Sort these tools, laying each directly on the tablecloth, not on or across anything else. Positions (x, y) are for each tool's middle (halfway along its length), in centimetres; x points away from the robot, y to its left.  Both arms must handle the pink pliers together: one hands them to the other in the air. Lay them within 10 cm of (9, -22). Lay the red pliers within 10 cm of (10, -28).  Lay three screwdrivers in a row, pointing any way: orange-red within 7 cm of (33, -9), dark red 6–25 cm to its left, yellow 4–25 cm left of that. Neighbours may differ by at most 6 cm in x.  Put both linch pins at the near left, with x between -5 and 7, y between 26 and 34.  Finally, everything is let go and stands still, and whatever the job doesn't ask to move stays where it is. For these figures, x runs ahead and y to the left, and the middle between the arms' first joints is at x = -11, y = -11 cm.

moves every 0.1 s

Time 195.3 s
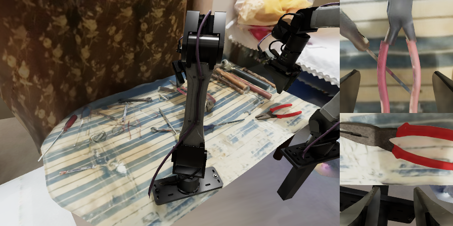C539 R608604413491599508587504549034 L517618453462572559586503551074

R489496521504527498500 L494485503506498501500
R490496520504524498500 L495491503504499501500
R491497519504521499500 L497498501
R490497520505519499500 L499503499
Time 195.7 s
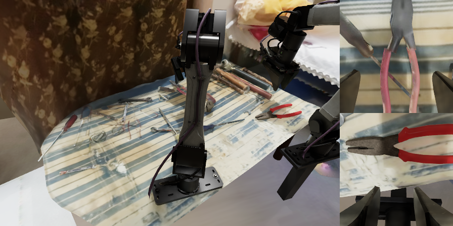C539 R606603415495599511596502528034 L515614454461568562585501553074

R491498520505519499500 L500503498
R490498521505518499500 L501502499
R492498520505514499500 L501502499
R493499518505509499500
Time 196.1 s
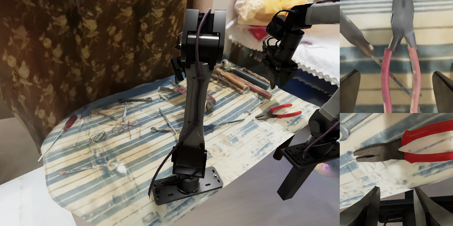C539 R605603416498599512599501512034 L515615454461568562585501552074

R494499516504505499500
R495500516504502500500
R495500516504501500500
R496500515504500500500
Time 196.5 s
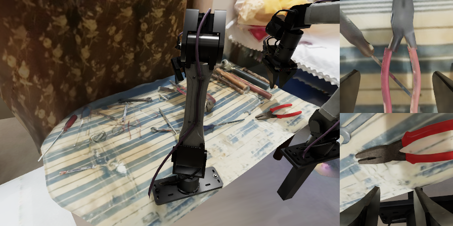C539 R604603417499599512600500509034 L515615454461568562585501552074

R496500514504500500500
R497499510504500500500
R497499507
R499500504
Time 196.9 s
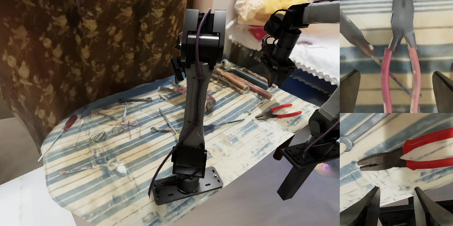C539 R604603420499599515600499509034 L515615454461568562585501552074

hold
hold
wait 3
L502511501
L504518501499501499500
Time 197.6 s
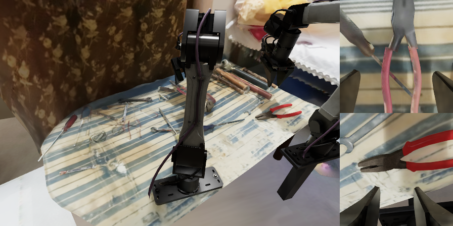C539 R604603420499599516600499509034 L515615453461569561585502552074

L504519502
L504520504
L503522506500501498500
L503525505
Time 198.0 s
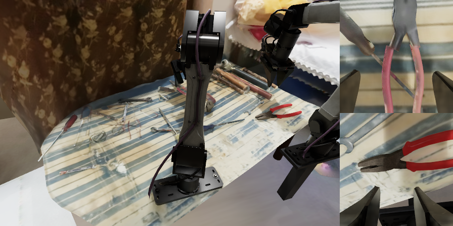C539 R604603420499599516600499509034 L515618453461568562585501552074

L503525505
L504522505
L504520505
L504520505
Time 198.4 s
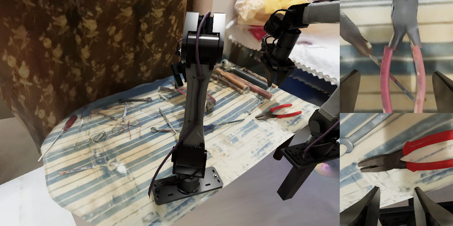C539 R604603420499599516600499509034 L515621453461569561585501552074

L505522504
L504521504
L504518504
L504515504
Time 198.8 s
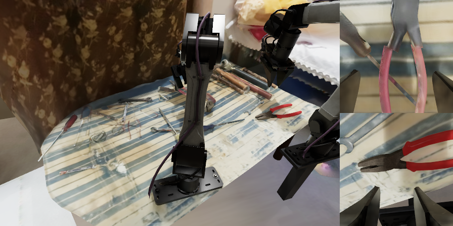C539 R604603420499599516600499509034 L515623453461569561585501552074

L504513504
L504514503
L504514503
L504513502
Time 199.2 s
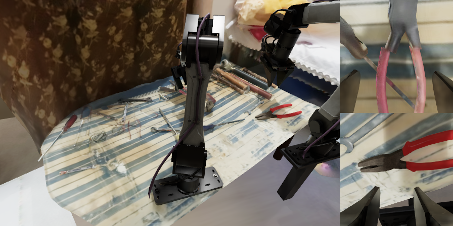C539 R604603420499599516600499509034 L516625454462569561585501552074

L503507501499501499460
L502502501500501499460
L501499501500501500460
L500499501500500500460
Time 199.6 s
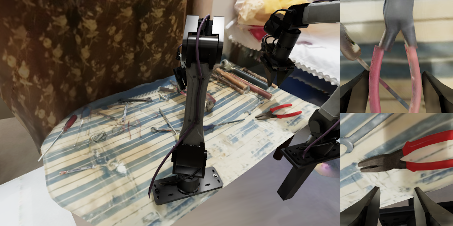C539 R604603420499599516600499509034 L516627454463570561586501551053

L501499501500500500460
L500499501500500500460
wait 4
L501492501
L500484500
L500474501
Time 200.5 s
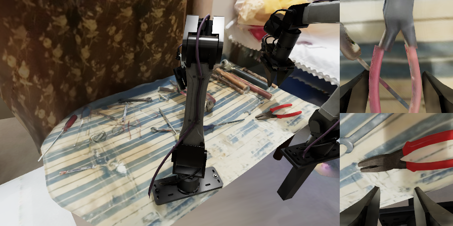C539 R604603420499599516600499509034 L516627454463570561586501551053

L500464501
L503452498500506499490
L505441496501511498490
R488498503498504501500 L513437488503518498490
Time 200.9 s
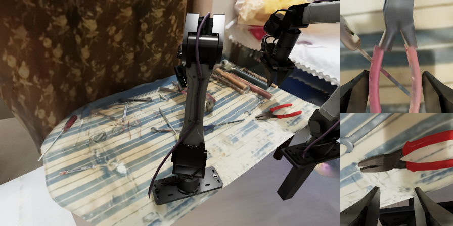C539 R603603420499599516600499509034 L518624451468575557589503545053

R477497507496508502500 L520433482505522497490
R478496507497508502500 L515443487506517498490
R474493505496510502500 L518459479505518499490
R472491503495513502500 L522474472503520499490
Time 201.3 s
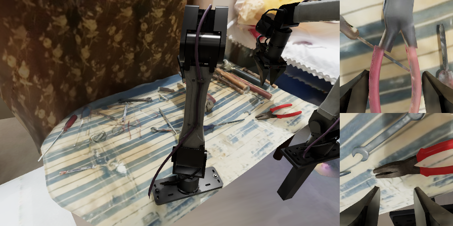C539 R597603424499599514600501503034 L522612446481575563596500530053

R466491505493514502506 L527480465503523499490
R465492504492515502506 L531473470507524498490
R468493500491516502510 L531467477512523497490
R469492498491516501507 L531466482514522496490
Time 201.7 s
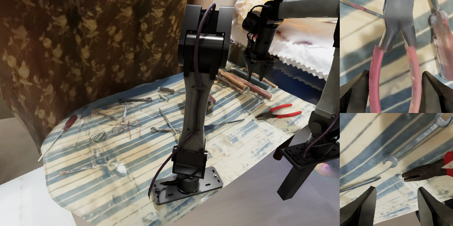C539 R586601429499599511600502492044 L530614433495578562600500508053

R470492497491515501511 L530468484515521496490
R470492497491515501507 L529469486516520496490
R472493496490514501511 L528470487516519496490
R474493495490514501507 L527470488517519496490
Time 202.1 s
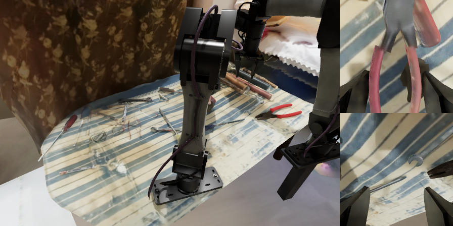C539 R577600433500600507598502480057 L537613424509576564599497489053

R475494493490513501510 L526470490518517496490
R476494492490512501507 L525470491518516496490
R477494492490511501500 L524470492518515496490
R479494492490510500500 L523469495518514496490
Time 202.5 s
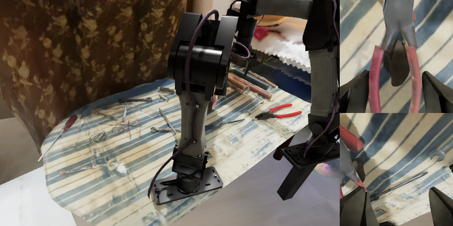C539 R569599436499600504595502470065 L543613417520572566597498474053

R486496489491508500500 L518470500516510496490
R489496488492507499500 L516470502516509496490
R491496487492507499500 L515471503515508495490
R489496490492506500500 L514472501515508495490
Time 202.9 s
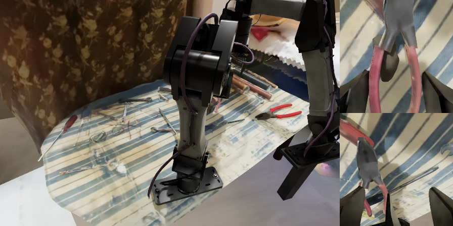C539 R566598437499600502593502464065 L546613414525570567594498467053

R491497489493505500500 L513471503514506495490
R492498489492505500500 L513471503514506495490
R492497489493504500500 L513471503514506495490
R490497490493504500500 L514472502514506495490
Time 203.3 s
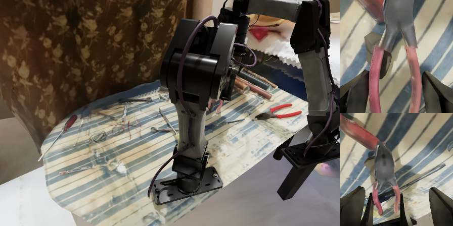C539 R564598437499600500592501461065 L547613412528568568593499463053

R491497489493504499500 L513472502514506495490
R493498488493503499500 L512472505513505495490
R496498487493503499500 L509471507513503495490
R498498486493502499500 L508471509512502495490
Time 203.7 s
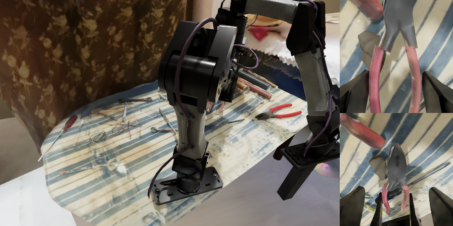C539 R562598438499600499591501460065 L549613411530567568592499460053

R498498487494502500500 L508472509512502495490
R498499488494501500500 L507472509512502495490
R498499488494501500500 L507472509512502495490
R499499489495501500500 L507475508511502496490
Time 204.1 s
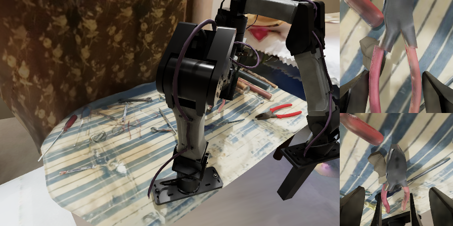C539 R562598436499600497591500459065 L549609412532562571591500459053

R499499492497501500500 L505483506508502497490
R500499495 L503493503504501498490
R502499497
R502500497
